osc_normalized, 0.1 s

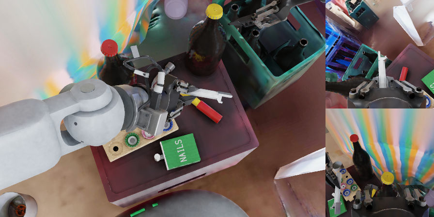R 471 -309 649, 33 64 -69, 85 -52 -7, 55. L 361 -184 569, 12 -68 -72, -66 49 -57, 16. Camera 136 -25 1389, 25 -10 -96, -36 -93 0

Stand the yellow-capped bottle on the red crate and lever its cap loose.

[0.013, -0.006, 0.011, 0.011, -0.013, 0.047, -0.15, -0.087, -0.026, -0.112, 0.016, 0.175, 0.082, 1.00]
